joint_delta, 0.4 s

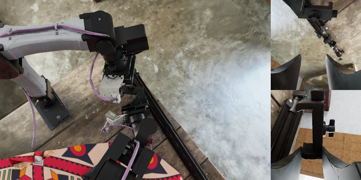R joints 22 105 15 72 -43 -100, 299 -2 100, 39 89 -23, 14 19 97, 32. L joints -29 93 91 -79 11 106, 290 65 222, 4 -23 -97, -71 68 -19, 43. Camera 133 -187 893, 20 25 -95, 79 -62 0

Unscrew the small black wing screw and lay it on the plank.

R501501497507510433468 L484517445539507490501
